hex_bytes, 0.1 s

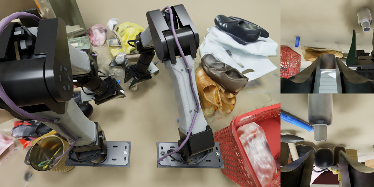R -64 652 426, -35 92 -19, 54 3 -84, 40. L -89 578 328, 33 94 12, -28 -2 96, 23. Camera 743, -1 87 49, 100 1 0

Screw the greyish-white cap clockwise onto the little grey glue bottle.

83B7FA8127FC81D802495805800806800800800FFF
